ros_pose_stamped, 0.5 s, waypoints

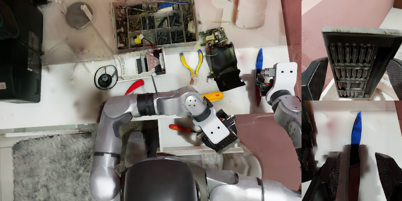R 272 -332 69, 69 -12 -71, -7 -99 10, 41. L 90 -180 93, -67 -58 -45, -57 80 -19, 66. Camera 151 -6 703, 11 5 -99, -6 -100 -5
right_pose: {position: {x: 0.2719, y: -0.3315, z: 0.0690}, orientation: {x: 0.925, y: -0.015, z: 0.374, w: 0.061}}
right_gripper: {position: 0.0411}
left_pose: {position: {x: 0.0897, y: -0.1797, z: 0.0928}, orientation: {x: 0.212, y: -0.826, z: 0.233, w: 0.468}}
left_gripper: {position: 0.0663}

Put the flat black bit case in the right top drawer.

right_pose: {position: {x: 0.2719, y: -0.3314, z: 0.0688}, orientation: {x: 0.925, y: -0.016, z: 0.374, w: 0.061}}
right_gripper: {position: 0.0402}
left_pose: {position: {x: 0.0934, y: -0.1922, z: -0.0127}, orientation: {x: 0.094, y: -0.925, z: 0.303, w: 0.207}}
left_gripper: {position: 0.0259}
